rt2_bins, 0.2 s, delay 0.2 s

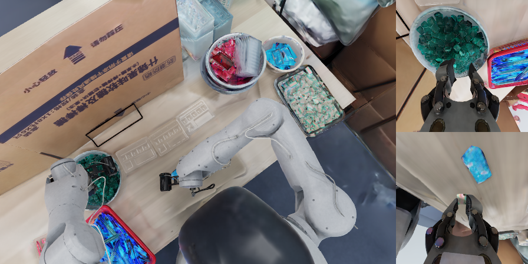R 306 -48 56, 0 0 -100, 85 -53 0, 18. L 508 272 123, 0 0 -100, -99 17 0, 29. Camera 191 10 1306, 20 -15 -97, -59 -80 0

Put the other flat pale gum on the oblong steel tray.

0 127 105 130 128 128 128 245 128 128 128 128 128 128 194
